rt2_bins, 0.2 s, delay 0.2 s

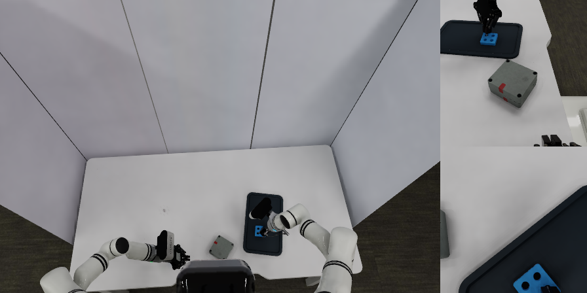R 352 -204 32, 15 16 -98, 71 -71 -1, 6. L 232 118 83, 3 -62 -79, -100 -4 0, 6. Camera -9 -13 1401, 49 -1 -87, -3 -100 0

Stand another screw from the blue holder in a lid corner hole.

0 125 134 144 129 132 108 255 128 128 128 128 128 128 255
